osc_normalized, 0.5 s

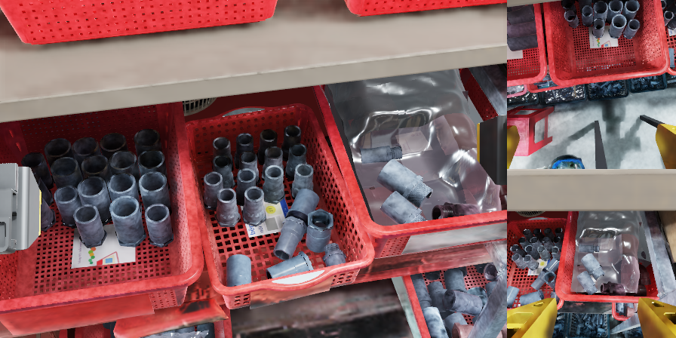R 276 -264 343, 85 2 -53, 3 -100 0, 55. L 256 234 351, 50 -5 -86, -11 -99 -1, 94. Camera -76 50 738, 66 -12 -74, -17 -98 0

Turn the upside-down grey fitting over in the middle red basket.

[0.022, 0.085, -0.213, -0.007, -0.020, 0.085, -0.16, -0.105, -0.363, -0.227, 0.016, -0.055, -0.236, -1.00]
